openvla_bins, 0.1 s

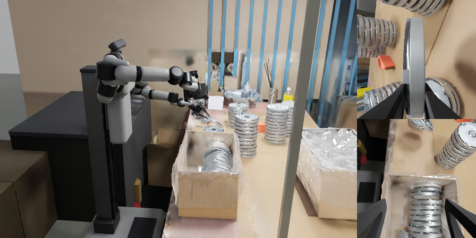R 95 -95 1598, 19 42 89, 98 -13 -15, 70. L 185 -17 2100, 79 60 12, -60 80 4, 20. Camera 889, 0 -94 -34

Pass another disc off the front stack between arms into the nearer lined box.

128 128 128 128 128 128 199 127 125 112 119 134 138 0
